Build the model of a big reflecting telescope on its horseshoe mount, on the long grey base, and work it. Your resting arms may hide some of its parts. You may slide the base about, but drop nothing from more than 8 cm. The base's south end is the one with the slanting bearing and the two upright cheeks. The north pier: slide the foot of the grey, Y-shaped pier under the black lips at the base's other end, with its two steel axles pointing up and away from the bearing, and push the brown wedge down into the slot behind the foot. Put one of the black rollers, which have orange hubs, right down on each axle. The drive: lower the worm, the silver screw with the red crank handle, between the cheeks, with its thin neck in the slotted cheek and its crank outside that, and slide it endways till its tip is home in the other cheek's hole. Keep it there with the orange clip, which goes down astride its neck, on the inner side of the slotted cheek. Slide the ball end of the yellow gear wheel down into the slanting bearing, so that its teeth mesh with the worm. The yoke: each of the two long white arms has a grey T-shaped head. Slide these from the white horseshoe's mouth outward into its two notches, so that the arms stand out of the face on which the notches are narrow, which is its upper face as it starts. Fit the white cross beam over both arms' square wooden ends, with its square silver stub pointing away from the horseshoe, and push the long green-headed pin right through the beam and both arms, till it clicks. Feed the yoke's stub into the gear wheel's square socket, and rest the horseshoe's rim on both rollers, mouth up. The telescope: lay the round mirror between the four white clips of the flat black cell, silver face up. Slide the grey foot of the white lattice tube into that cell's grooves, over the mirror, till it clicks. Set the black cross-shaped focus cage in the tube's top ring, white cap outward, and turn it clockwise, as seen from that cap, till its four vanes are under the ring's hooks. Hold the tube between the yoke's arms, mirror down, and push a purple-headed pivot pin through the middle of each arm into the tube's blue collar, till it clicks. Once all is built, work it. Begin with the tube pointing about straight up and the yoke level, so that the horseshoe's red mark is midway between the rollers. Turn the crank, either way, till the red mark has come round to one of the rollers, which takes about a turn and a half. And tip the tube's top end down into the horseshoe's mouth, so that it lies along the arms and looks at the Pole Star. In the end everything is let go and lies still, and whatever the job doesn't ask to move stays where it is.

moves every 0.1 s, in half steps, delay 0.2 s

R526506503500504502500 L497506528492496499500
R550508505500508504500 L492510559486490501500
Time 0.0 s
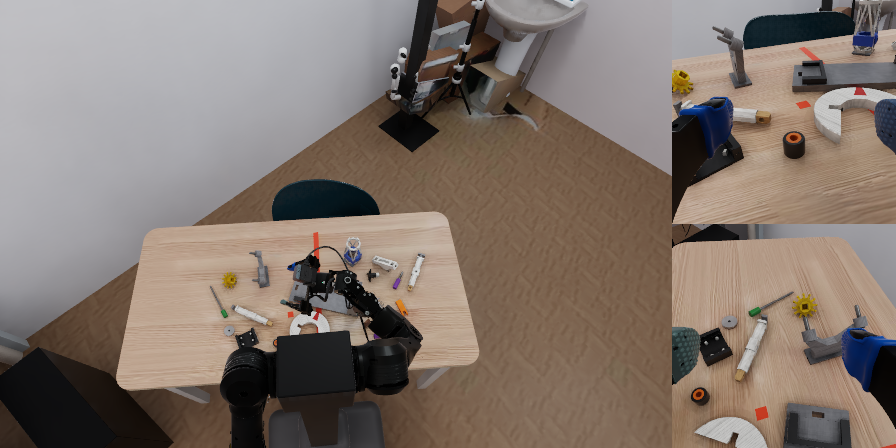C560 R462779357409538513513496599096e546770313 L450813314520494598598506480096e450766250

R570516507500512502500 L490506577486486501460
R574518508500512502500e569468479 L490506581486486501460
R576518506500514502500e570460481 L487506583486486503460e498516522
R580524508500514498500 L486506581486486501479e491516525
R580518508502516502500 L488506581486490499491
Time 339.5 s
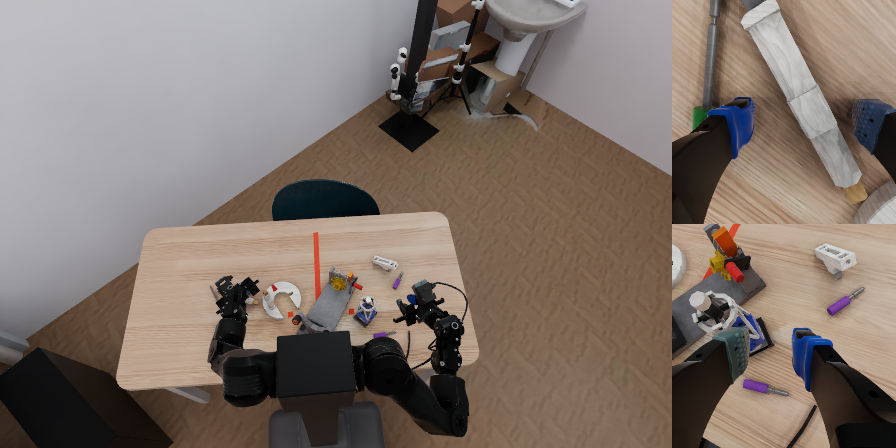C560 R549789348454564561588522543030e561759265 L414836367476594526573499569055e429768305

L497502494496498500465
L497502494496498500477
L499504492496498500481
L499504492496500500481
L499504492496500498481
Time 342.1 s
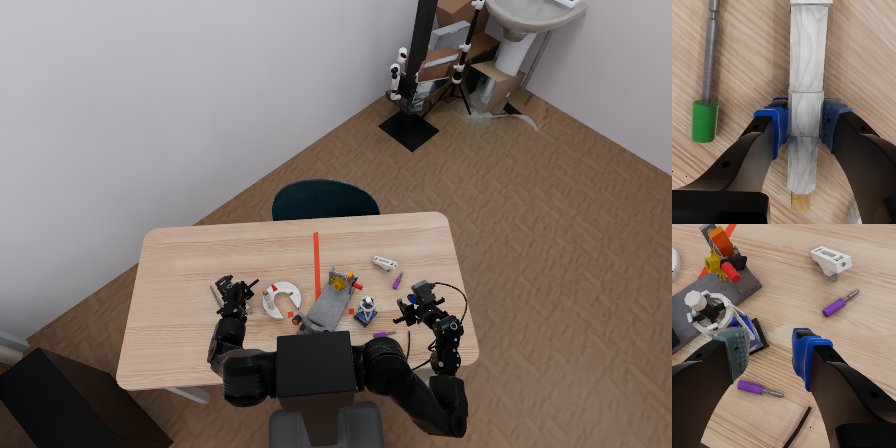C560 R547790348455563564588516546030e560759264 L415833368478594525572498569020e428767304

R458504496531490495514e486494476 L490444481501506494490
R463508488523488494514 L491434475503510488490e466492454
R471506491521492494508 L487436473503510488490e473494453
R472504495521494496500e499492488 L489436471505510488490
R474502497522492496500e513484493 L497436470504512484490
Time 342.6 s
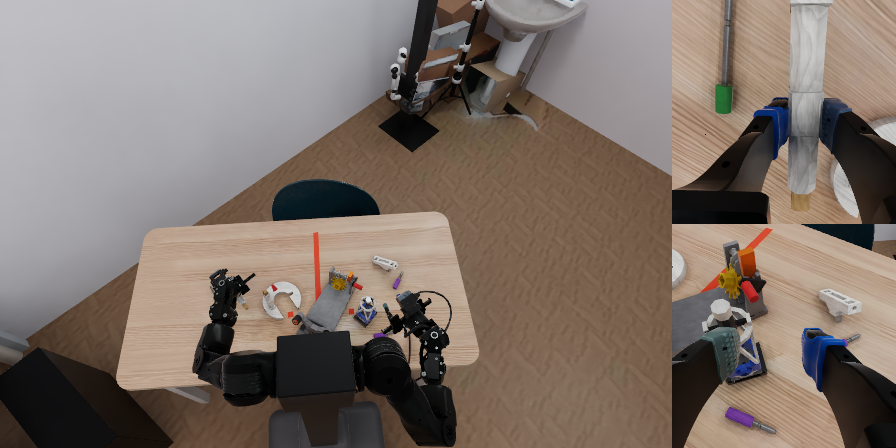C560 R539791348453548574583496555043e554761260 L414817366487595529576491564020e420765297

R475508491521490492500 L497430472504514484490
R485508492511494495500 L492456479503508492490
R484504496512496497500e518486502 L500456482503508492490e490494479
R482502498521494496500e522484504 L512448477504512484490e488490477
R477510492519488492500 L516434480508514481490
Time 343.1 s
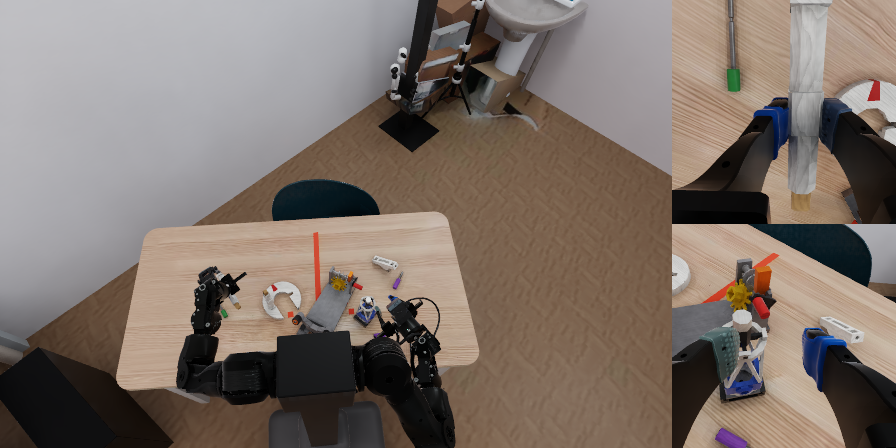C560 R534790348451535580581483557043e554760258 L415803361501594533580479556020e414761290

R477510492521490492500 L521438476506514481490
R476506496525490492500 L531440477504516480490
R480504498523492494500 L530450481504514482490
R480502500523494494500 L540456486504512482490
R478502500525494494500 L554460487504514480490e493490493
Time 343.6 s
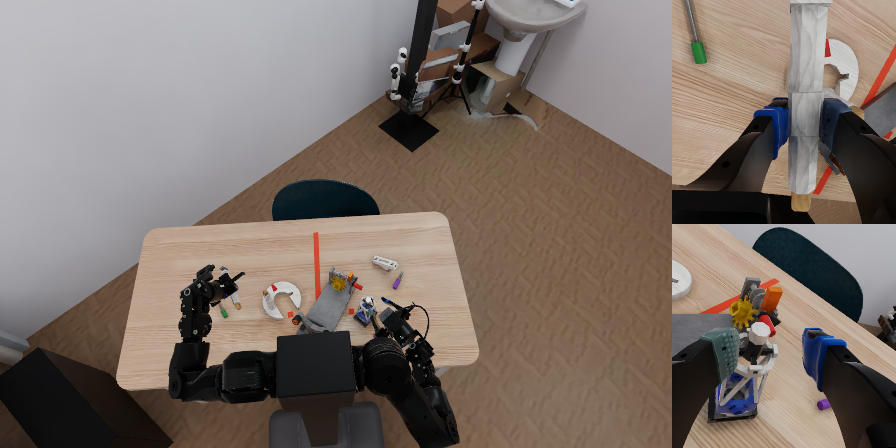C560 R528791347446523581573465559043e556759259 L422788357523589539581461544020e412759286

R478502500523492494500 L558464488504514480490e494494495
R480502500521492494500 L555474492504512482490
R480500500523492494500 L565480493502512480490
R478502500525494494500 L575480494500512476490
R486502501514496497500 L551486495499508486490
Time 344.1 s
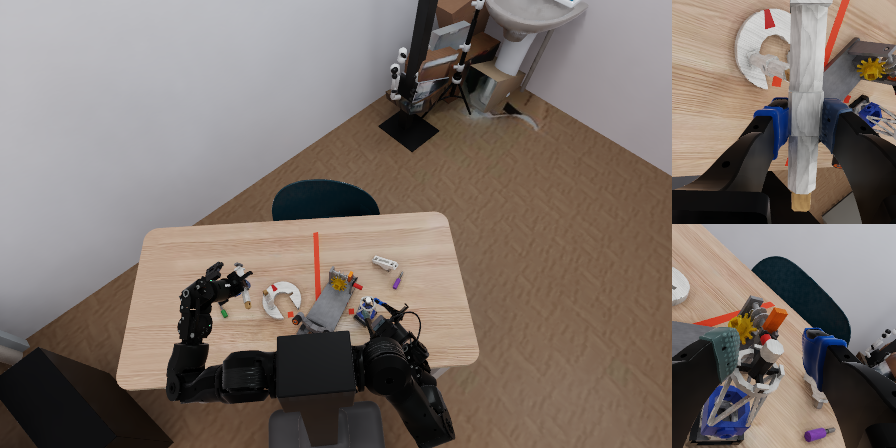C560 R523791346441511580566449555043e554762261 L436780355541583539578446533020e412759286

R486502501514496497500 L552490499499508486490
R482500500521494496500 L564492501500510482490
R478502500523492494500 L581492498500514478490
R486500501514496497500 L554494500499510486490
R484500500514496497500 L554496502499508486490
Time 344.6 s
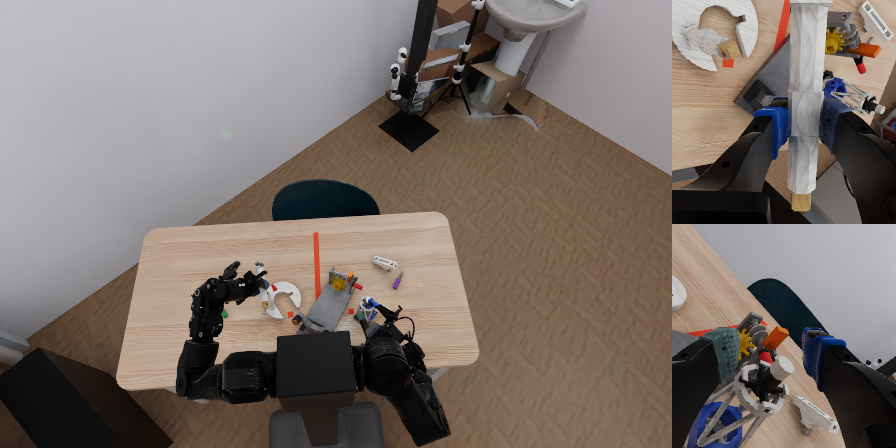C560 R519792346437500577560438549043e552765263 L451777355555576535571435527020e416763288

R478502498521494494500 L564500503498510482490
R476502500525492494500 L580502500496514478490
R486500503514494497500 L554500500497510486490
R484500502514496497500 L552508501495508485490
R478500500521494494500 L560516502494508483490
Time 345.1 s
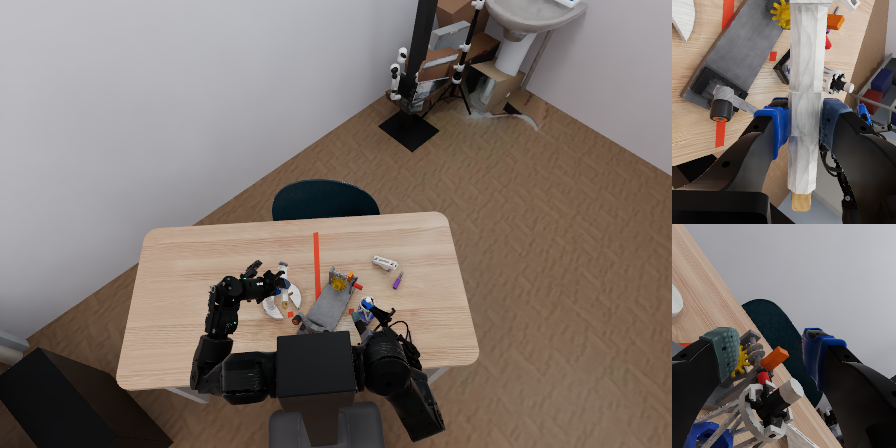C560 R515792345433492574556429543043e550767266 L466777355568568528565427521020e422768292

R472504497523492494500 L576522500492512481490
R482500502514496497500 L550512499497508488490e541522510
R482500502514496497500 L548518499497506490490e546522507
R476500500519494496500 L558528500495506487490
R472504497521492494500 L573538495491508485490
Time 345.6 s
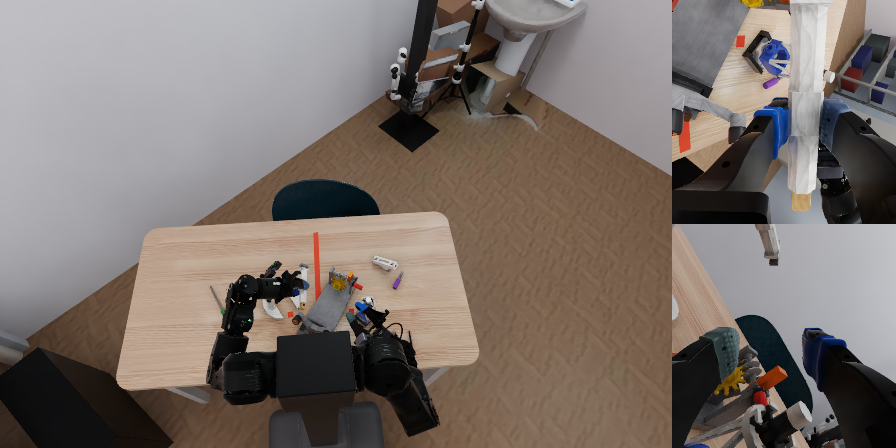C560 R510792345429484568550420534043e548770268 L478780356576561523558421519020e430772295

R482500500514496497500 L549526495493506489490
R486500503510498499500 L543526496495504493490
R486500501508496499500 L540528498495502493490
R486500499508496499500e503502512 L545530495495504493490
R488500501508498499500 L537526496495504493490
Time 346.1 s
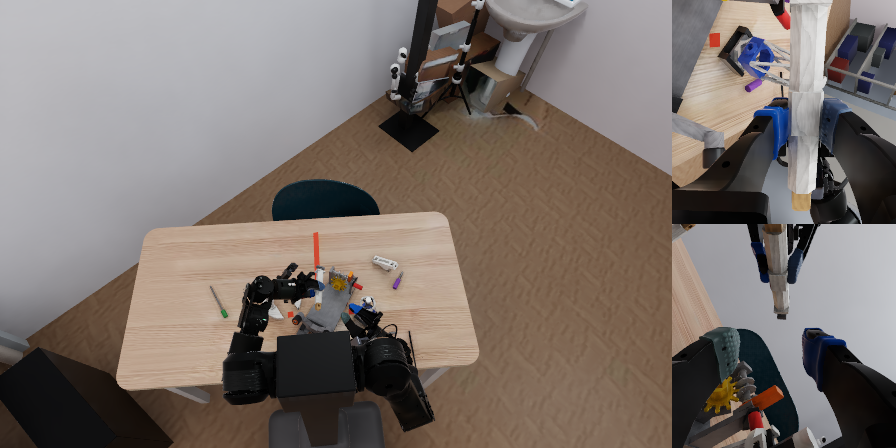C560 R506793344425479563546415526043e547772271 L490787356581555518552417520020e438775296

R490502499 L528520497496502496490
L522516496
L519514496496502498490
L517516496
L514514497
